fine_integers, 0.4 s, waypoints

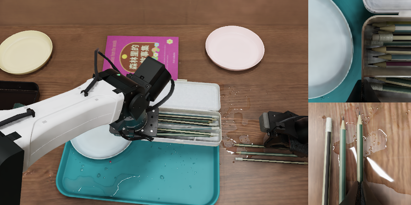R 307 -274 20, 1 53 -85, 100 -5 -2, 4. L 312 61 91, 23 1 -97, -6 -100 -2, 2. Camera 1 -14 729, 52 5 -85, 4 -100 -4
30684,-27377,1977,-19586,-18559,-5410,373,31219,6127,9147,-31011,919,-3616,203

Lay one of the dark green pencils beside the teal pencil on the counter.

30726,-27566,1789,-19644,-18664,-5318,126,31218,6131,9146,-30993,916,-3627,0
